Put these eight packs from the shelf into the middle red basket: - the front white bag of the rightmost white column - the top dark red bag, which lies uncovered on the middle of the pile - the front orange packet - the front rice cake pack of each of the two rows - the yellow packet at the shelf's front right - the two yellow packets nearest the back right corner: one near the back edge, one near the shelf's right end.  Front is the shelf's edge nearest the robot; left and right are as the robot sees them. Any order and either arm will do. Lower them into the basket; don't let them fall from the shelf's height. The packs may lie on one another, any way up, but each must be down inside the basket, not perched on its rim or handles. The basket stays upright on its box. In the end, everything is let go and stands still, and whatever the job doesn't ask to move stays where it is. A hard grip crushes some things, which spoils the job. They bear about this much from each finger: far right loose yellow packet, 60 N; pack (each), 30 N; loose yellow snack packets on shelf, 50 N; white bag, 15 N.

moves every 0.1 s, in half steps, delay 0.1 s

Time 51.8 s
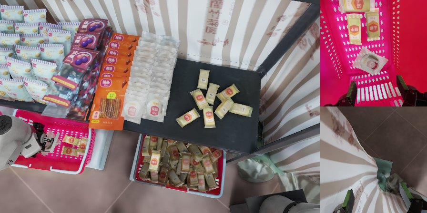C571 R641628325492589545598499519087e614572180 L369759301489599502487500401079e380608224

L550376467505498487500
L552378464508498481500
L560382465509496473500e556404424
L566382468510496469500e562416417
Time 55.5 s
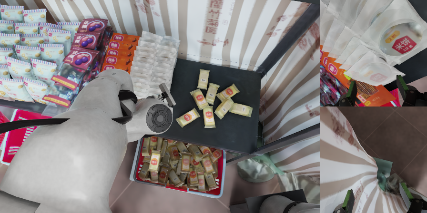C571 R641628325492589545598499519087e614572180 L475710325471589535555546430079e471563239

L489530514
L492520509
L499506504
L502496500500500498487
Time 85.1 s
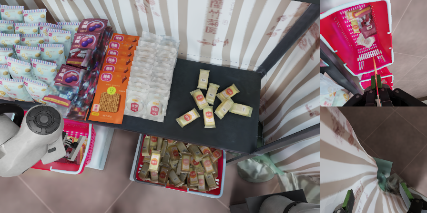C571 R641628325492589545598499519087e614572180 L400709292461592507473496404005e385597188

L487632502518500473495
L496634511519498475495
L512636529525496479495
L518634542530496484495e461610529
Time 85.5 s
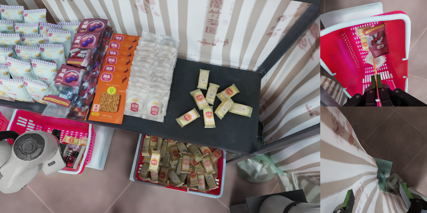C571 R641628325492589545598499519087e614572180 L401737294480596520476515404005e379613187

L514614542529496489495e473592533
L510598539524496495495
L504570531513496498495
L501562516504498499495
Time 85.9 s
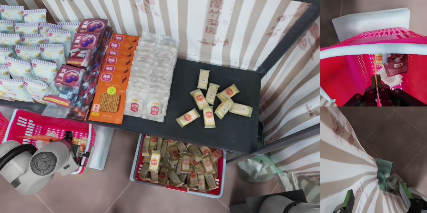C571 R641628325492589545598499519087e614572180 L406758301485592535481532407005e374632191

L489528506
L491506504e497488516
L494494501502500500540e497478514
L492496498500500502540
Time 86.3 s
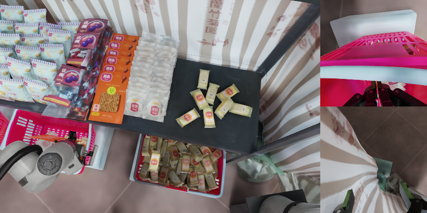C571 R641628325492589545598499519087e614572180 L405762302485592536481533407007e374637192

L492498498500500502538
L494500499500500500529
L494500499500500500521
L496500499500500500512
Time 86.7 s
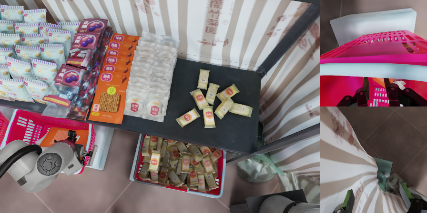C571 R641628325492589545598499519087e614572180 L404762302484592536481532407042e373636193

hold
hold
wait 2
L496466491495500495500
L491434484490502490500
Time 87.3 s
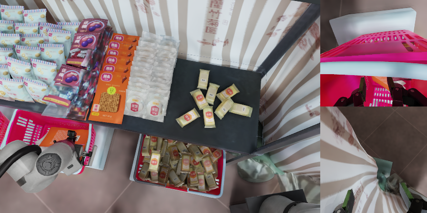C571 R641628325492589545598499519087e614572180 L405761302486593534481532407045e374630193

L478390477486504487500
L475376474486504487500e537340499
L471372482490502490506e551340498
L465372491495502493506
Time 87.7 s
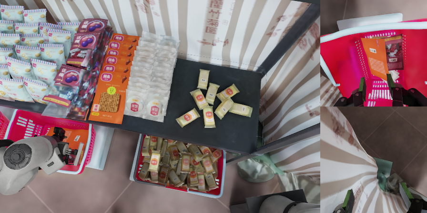C571 R641628325492589545598499519087e614572180 L399736298494596527482525405046e381606191

L464374497497502493508
L461376490497502493500e583396462
L461374490497502493507e584412456
L466374495497502495500
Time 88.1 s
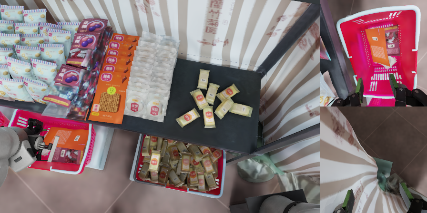C571 R641628325492589545598499519087e614572180 L390709298498597526482525405055e394585186

L466374507497502495509
L465376513497502493505
L477394554495502493506
L487414585493502494500e481488563
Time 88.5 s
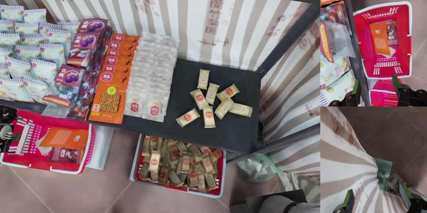C571 R641628325492589545598499519087e614572180 L383683303502597525482525405064e402579182

L504458619490502498500e473478623
L507486628490500500500
L510514622492498498500
L508522612495500497500
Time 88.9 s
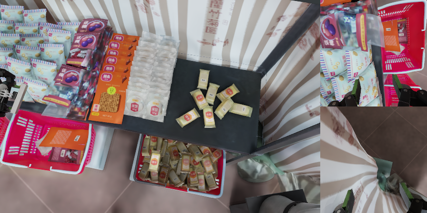C571 R641628325492589545598499519087e614572180 L386678330503598519482519404066e398577202

L502534580
L504542560e486524571
L497528524e495512534
L493508507
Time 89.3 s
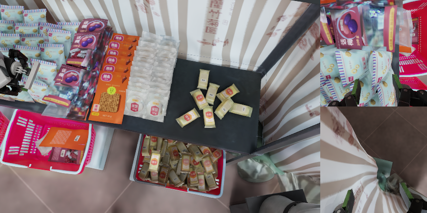C571 R641628325492589545598499519087e614572180 L388684343504598518481518403066e394581218

L493498494
L497502495
L501502496
L499502496
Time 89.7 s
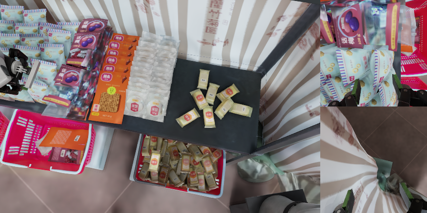C571 R641628325492589545598499519087e614572180 L387684343504598518482518403066e394581219

L496500497
L498500498
hold
hold
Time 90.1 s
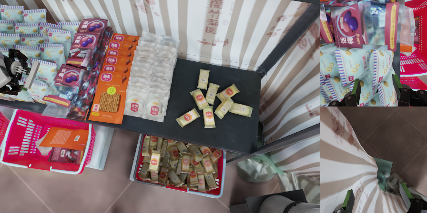C571 R641628325492589545598499519087e614572180 L387684342504598518482518403066e394582219

L502522498
L504546499
L503554505
L502546509
L498532508
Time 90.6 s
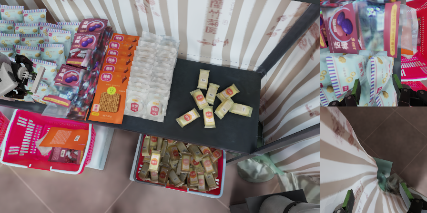C571 R641628325492589545598499519087e614572180 L388693342505598517481518403066e392584221

L498530508
L498526510
L498522508
L499512506
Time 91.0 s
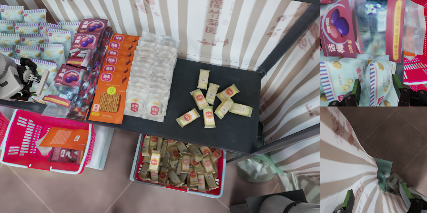C571 R641628325492589545598499519087e614572180 L388698343504598517481518403066e391586223

L497504504
L497500504
L497500504
hold
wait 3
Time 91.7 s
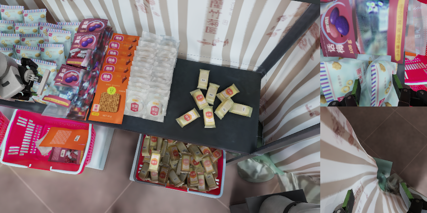C571 R641628325492589545598499519087e614572180 L388699343504598517482518403066e391587224

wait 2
L500502500498500500490
L500502500498500500490
L500500500500500500492
hold
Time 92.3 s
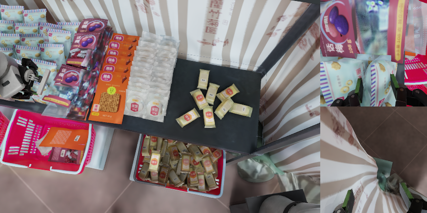C571 R641628325492589545598499519087e614572180 L388699344504599517482517403056e391587224

hold
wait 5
L502490502
L501482504
L502466509
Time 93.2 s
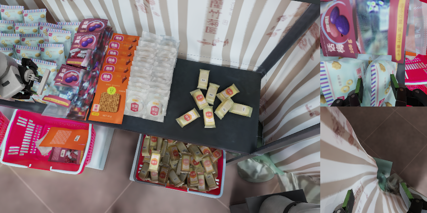C571 R641628325492589545598499519087e614572180 L388698344504598518482518403056e391586224

L502458511
L500456508
L501460506
L500478502
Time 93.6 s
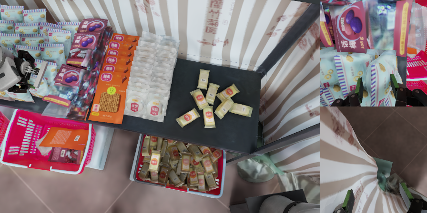C571 R641628325492589545598499519087e614572180 L389689347504598518482518403056e393584224

L498492500
hold
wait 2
L503468507
L507436516
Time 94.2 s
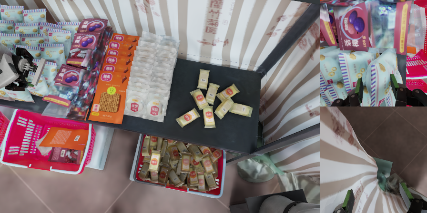C571 R641628325492589545598499519087e614572180 L389687348504598518482519403056e394583223

L508404520
L510398520
L498412479496500499500
L486426436494498501500e539452449
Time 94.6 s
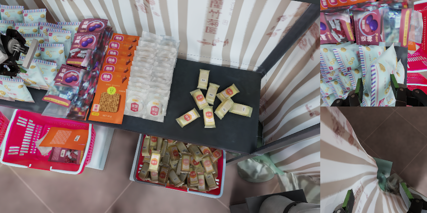C571 R641628325492589545598499519087e614572180 L391666351504599517482517403056e399577220

L472466388494496501500e544448415
L471498370491496502500
L473522364494496501500
L469520371496496499500
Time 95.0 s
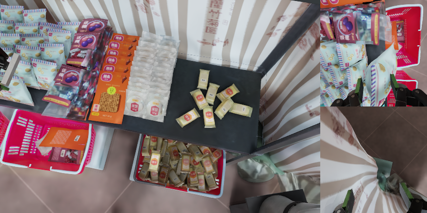C571 R641628325492589545598499519087e614572180 L384664325502599511485511402056e406571205

L471542380495498497500
L475566391495498497500
L483598423497498493500
L488616449500500492500
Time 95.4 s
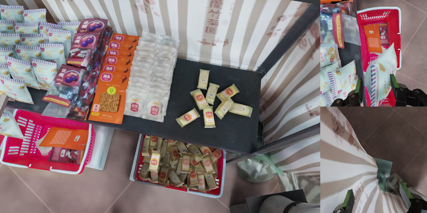C571 R641628325492589545598499519087e614572180 L378677302505600507488508401056e405572191

L494632478500502488500e459524532
L498634498500502488500e447534548
L497634505500502488500
L495634505500500490500
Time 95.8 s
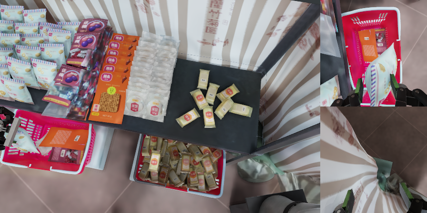C571 R641628325492589545598499519087e614572180 L378705299515599507487509401056e396581195

L493638503500500488500
L494638501500500488500
L494634507493500493500e448580567
L494632509486502497500e460574586
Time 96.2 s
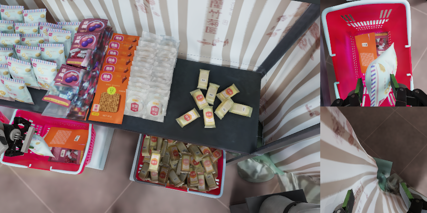C571 R641628325492589545598499519087e614572180 L378734298524597506488509401056e383597206

L498614518478502506500
L500602522476500509500
L495578513484500507500
L494560509493500503500
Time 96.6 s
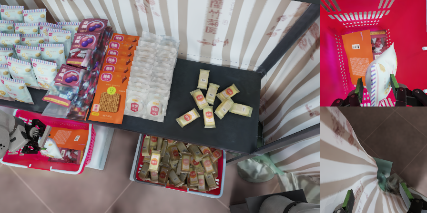C571 R641628325492589545598499519087e614572180 L379756302520598491487494401056e378609222

L492530498e497518516
L496508499e502500509
L499494504500500502516
L500494500498500502516
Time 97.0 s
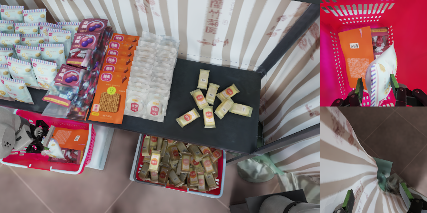C571 R641628325492589545598499519087e614572180 L378759302520598491487493401058e378613226

L501500496498498500515
L499500496500498500506
hold
hold
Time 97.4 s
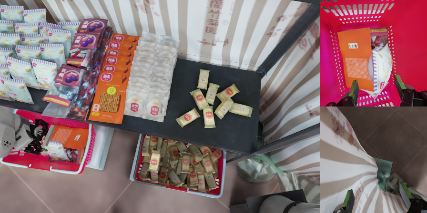C571 R641628325492589545598499519087e614572180 L378760302520598491488493401073e378612226

hold
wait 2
L506472493
L511444484
L515402477
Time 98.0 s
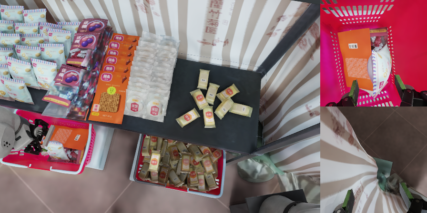C571 R641628325492589545598499519087e614572180 L379754301519598491488493401073e380607224

L512384472
L507376477
L502378480e555406462
L499382485e562414468
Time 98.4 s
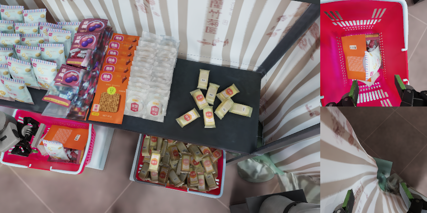C571 R641628325492589545598499519087e614572180 L380730296519598491488493401073e388589215

L497384485
L498408489
L500434490
L505470497
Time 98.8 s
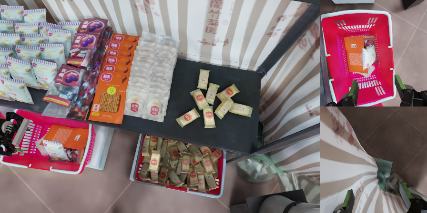C571 R641628325492589545598499519087e614572180 L379710294519598491488493401073e398576210

L504490499
hold
hold
hold
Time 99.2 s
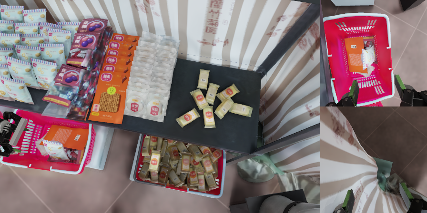C571 R641628325492589545598499519087e614572180 L379709294519598491488493401073e400575209

hold
hold
hold
hold
hold
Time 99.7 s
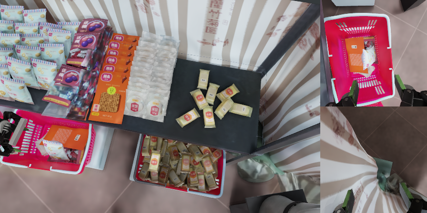C571 R641628325492589545598499519087e614572180 L379709294520598491488493401073e399575209

hold
hold
hold
hold
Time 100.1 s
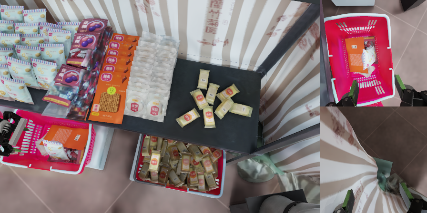C571 R641628325492589545598499519087e614572180 L379709294520598491488493401073e399575209

hold
hold
hold
hold
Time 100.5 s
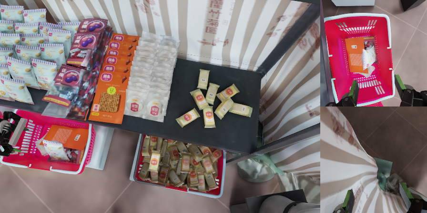C571 R641628325492589545598499519087e614572180 L379709294520598491488493401073e399575209

done
